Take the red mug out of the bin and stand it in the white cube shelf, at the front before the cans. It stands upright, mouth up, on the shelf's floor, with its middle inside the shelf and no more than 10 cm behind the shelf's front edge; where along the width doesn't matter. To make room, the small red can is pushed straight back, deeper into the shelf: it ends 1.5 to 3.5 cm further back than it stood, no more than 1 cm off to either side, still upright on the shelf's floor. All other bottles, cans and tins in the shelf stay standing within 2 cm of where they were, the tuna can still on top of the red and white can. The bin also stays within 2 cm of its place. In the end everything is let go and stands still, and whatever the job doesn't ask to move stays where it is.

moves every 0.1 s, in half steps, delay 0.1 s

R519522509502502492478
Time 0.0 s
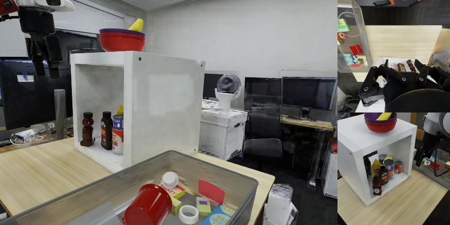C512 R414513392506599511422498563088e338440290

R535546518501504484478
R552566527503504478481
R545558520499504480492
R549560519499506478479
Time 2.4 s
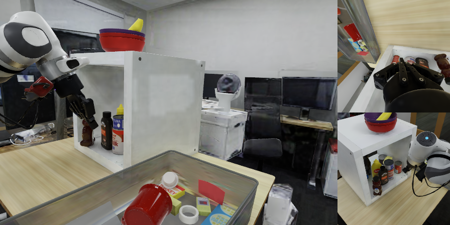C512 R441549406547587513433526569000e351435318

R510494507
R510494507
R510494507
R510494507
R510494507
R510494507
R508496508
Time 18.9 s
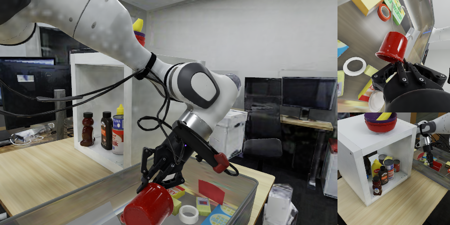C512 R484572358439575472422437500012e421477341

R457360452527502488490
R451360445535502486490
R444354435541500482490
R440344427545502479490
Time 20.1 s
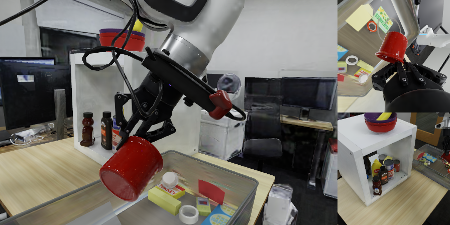C512 R476540342448585497416448484012e399448324

R492478508
R492478508
R492478508
R492480508
R492484506
R494490502
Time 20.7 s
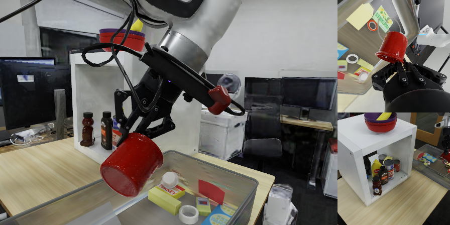C512 R476537343449586497415449483012e397447324

R496498498
R498502496
R500506496
R502506496
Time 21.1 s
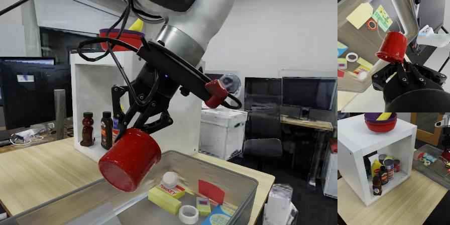C512 R475537343450586497415450483012e396446324

R502504498
R504502498
R504502498
R504502498
R504502498
R504502498
R487500525508502496490
R471498552516502491490
R454494573521502489490
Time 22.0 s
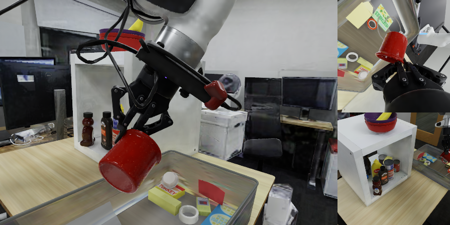C512 R475537345450587500415451482012e395446323

R455490557515500489490
R449486557517502489490
R447488563519502487490
R442490573523502485490
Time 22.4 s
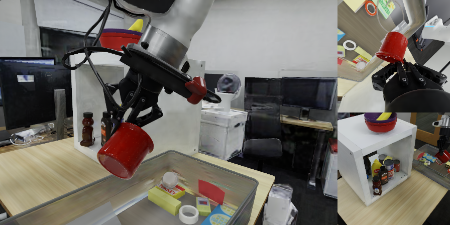C512 R470536355455589509412458479012e388442322

R451494557517500489490
R447494559519500489490
R447494563521500487490
R444494573525500485490
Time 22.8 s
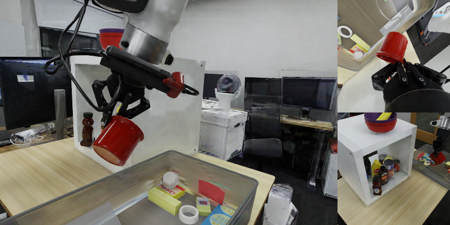C512 R463535367461590520409466476012e378438321

R453496555519498487490
R449502555521498487490
R449508559523498485490
R444514569527498482490
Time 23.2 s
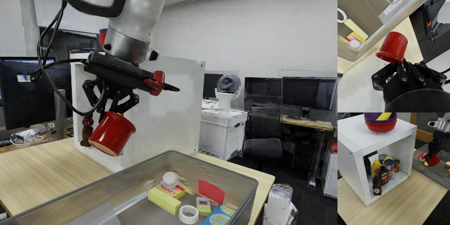C512 R456535377467590530407475474012e370436320

R453512553521496487490
R451520551521496487490
R451526553523498485490
R447536561527498482490
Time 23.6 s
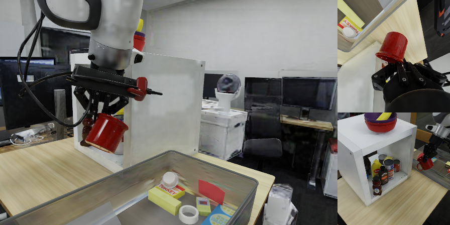C512 R450539386473588540405484473012e363435318

R454528547521498487490
R454532547521496485490
R455534551523496485490
R451540559527496482490
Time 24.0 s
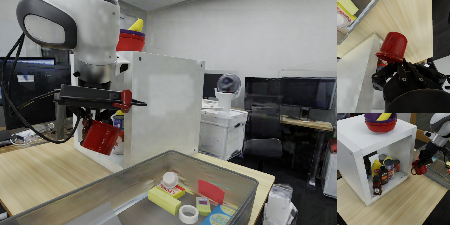C512 R443545394479584550404493472012e360435318

R458532546519496485490
R465536550523496483490
R471536558529498480490
R475536557529498480490
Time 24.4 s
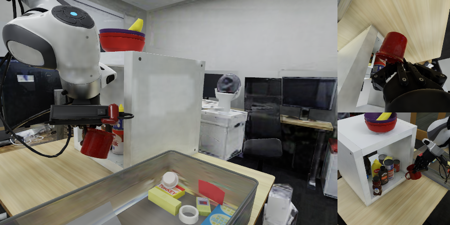C512 R438551400485580559404501473012e359435318

R495544560533496478490
R518546563535496476490
R527538553527496480490
R537538548523496483490
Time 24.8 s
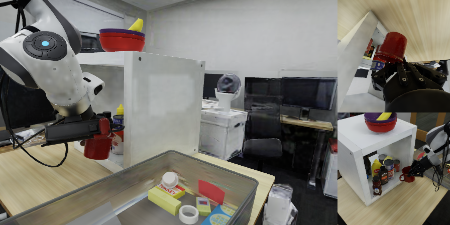C512 R436556408493569572404515476012e361435320

R543530550521496485490
R547524553521496485490
R541516548517494487490
R537514546514494491490
